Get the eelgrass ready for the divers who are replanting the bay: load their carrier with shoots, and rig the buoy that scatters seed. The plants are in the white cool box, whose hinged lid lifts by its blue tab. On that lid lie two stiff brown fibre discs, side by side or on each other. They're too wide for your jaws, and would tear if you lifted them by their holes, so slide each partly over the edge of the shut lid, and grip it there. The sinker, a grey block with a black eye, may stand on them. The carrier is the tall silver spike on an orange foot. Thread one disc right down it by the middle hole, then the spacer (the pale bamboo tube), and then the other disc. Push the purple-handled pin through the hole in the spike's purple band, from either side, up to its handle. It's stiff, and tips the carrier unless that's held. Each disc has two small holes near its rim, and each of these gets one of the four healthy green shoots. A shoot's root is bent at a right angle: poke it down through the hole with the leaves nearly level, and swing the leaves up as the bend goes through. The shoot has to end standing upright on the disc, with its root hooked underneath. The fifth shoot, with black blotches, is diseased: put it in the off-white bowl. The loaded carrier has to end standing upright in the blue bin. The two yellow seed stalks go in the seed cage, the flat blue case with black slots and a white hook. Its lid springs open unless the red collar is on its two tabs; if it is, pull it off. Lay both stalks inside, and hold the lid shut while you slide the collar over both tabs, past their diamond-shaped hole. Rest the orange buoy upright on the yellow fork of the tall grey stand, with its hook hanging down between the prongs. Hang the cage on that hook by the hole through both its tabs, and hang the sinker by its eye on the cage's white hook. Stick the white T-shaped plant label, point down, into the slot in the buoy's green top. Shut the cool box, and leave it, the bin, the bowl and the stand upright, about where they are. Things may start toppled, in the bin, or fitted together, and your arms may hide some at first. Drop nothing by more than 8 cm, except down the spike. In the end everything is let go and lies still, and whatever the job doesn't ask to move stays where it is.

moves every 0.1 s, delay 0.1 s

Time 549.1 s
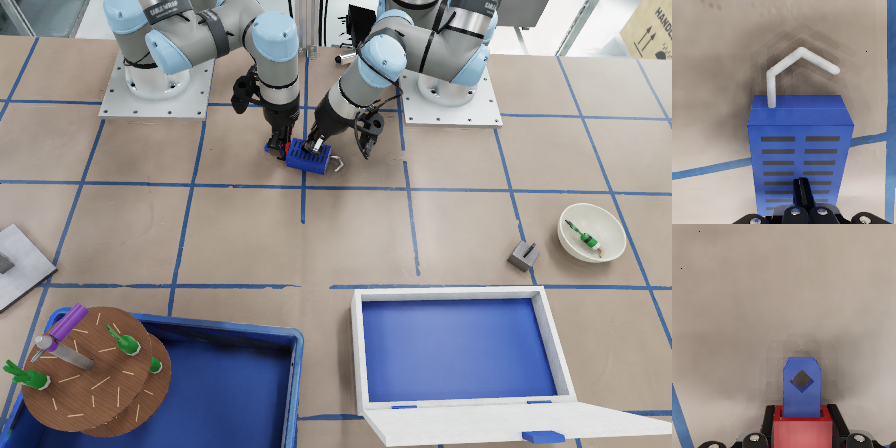C560 R482702412499600500524500597045 L495695407458590510475500403000

R499500500500500500505
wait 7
R500494500 L503496499
R501488500 L506491498
R501483500 L508486497
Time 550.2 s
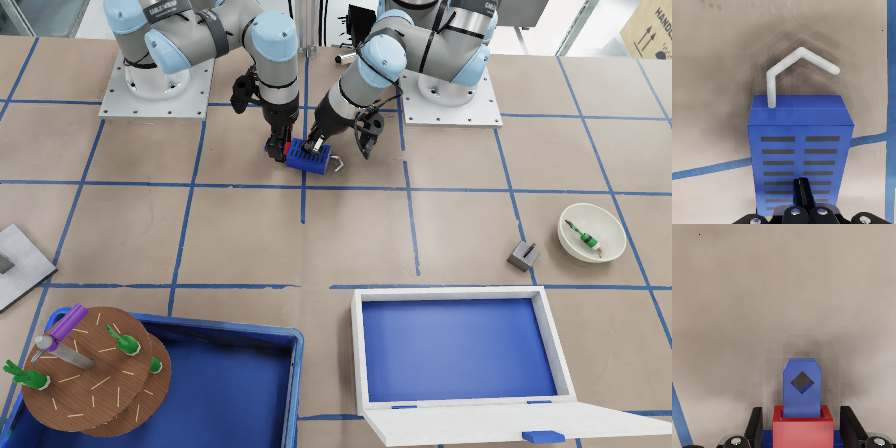C560 R482702412499600500524500597056 L495695407458590511475500403000

R501479499 L509482496
R501478500 L511481496
R501477500 L512480496
R501476500500500500526 L513481496499500500540
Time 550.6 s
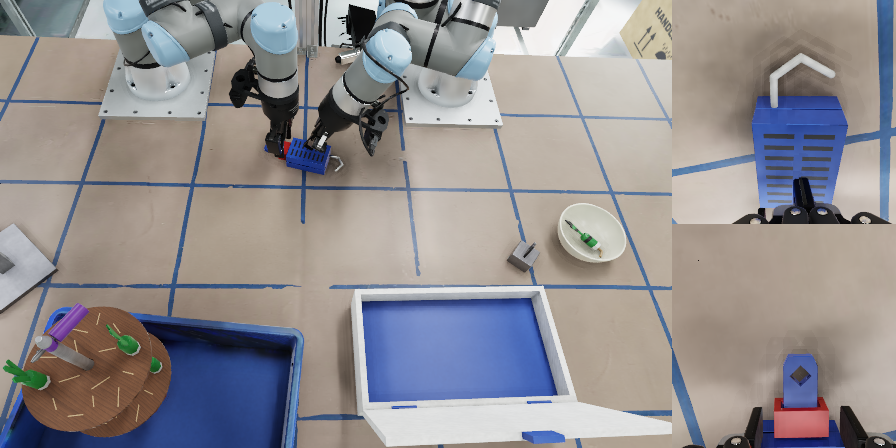C560 R482698412499600500524500597056 L497691407458590511475500403000

R501476500500500500526 L513481496499500500540
R501481500500500500526 L511484496499500500540
R501487500499500500526 L508488496500500500540
R501492499499500500519 L506491497500500500540
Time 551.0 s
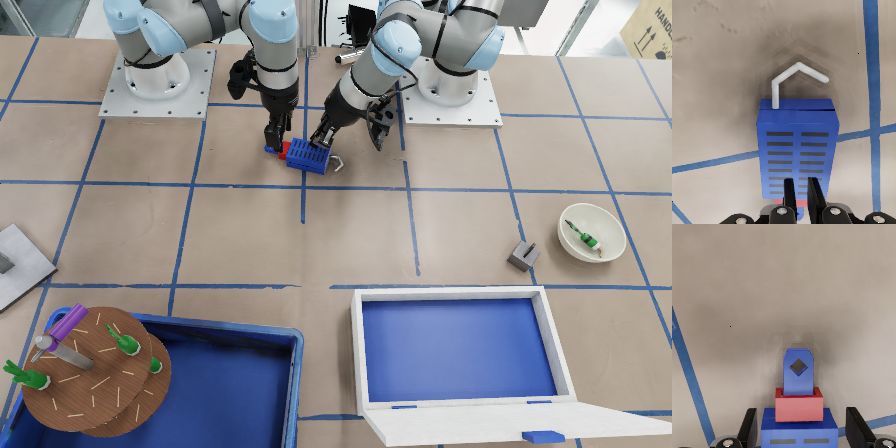C560 R482692412499600500523500597070 L500687406458590510475500403021

R501496499499500500505 L504493497500500500531
R501498499 L504494498500500500520
L503495498500500500520
L503495498500500500511
